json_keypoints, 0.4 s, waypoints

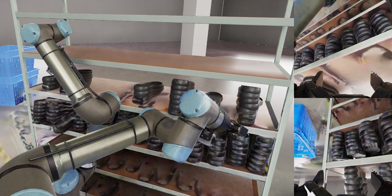R 630 -87 959, 72 46 -53, -53 85 1, 88. L 88 475 1010, 58 23 -78, -40 92 -2, 88. Camera 162 -731 1319, 22 92 -32, 97 -22 3
{"right": {"points": [543.8, -142.1, 1022.2, 658.5, -133.0, 958.5, 601.5, -41.8, 959.7]}, "left": {"points": [18.1, 447.2, 1103.6, 66.9, 524.6, 1009.2, 109.5, 425.9, 1011.5]}}

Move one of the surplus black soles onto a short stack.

{"right": {"points": [665.3, -81.0, 1064.2, 783.6, -37.4, 1027.1, 707.1, 38.2, 1027.9]}, "left": {"points": [-95.6, 493.6, 1094.8, -55.6, 604.8, 1037.2, 18.1, 526.5, 1037.7]}}
